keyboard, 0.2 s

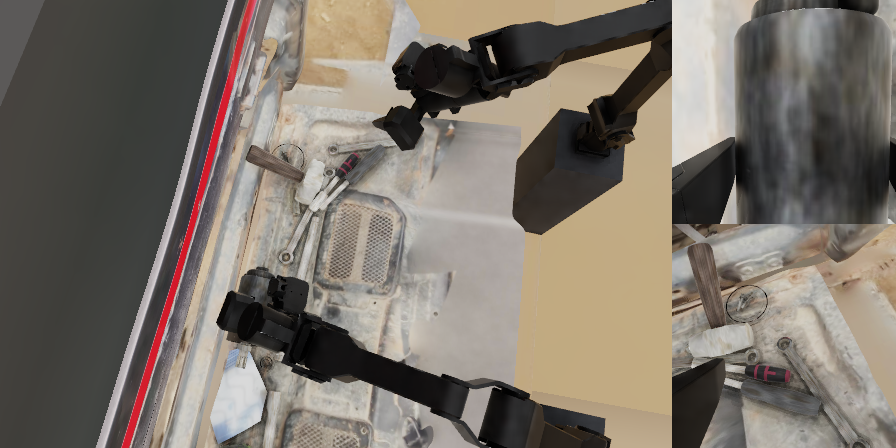R 93 791 435, -64 74 21, 48 16 87, 86. L -147 946 108, -55 74 38, 76 64 -15, 65. Camera 1036, 0 96 27, 100 0 0

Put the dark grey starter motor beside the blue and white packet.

R> a30 f25 s30 k3 e5 l1 L> a1 f8 w2 x15
